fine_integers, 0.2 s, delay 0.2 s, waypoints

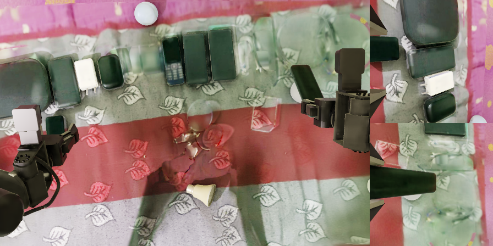R 383 -285 160, 34 7 -94, 2 -100 -6, 48. L 347 306 86, 59 -1 -81, 3 -100 4, 71. Camera 185 10 1130, 16 0 -99, -1 -100 0
38348,-28454,15986,-30285,-105,-5305,4772,34694,30639,8649,29608,593,9624,7085

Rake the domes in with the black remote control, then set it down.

38082,-25177,17356,-28270,-3746,-6221,371,34437,27020,10669,27760,-3142,9522,7190
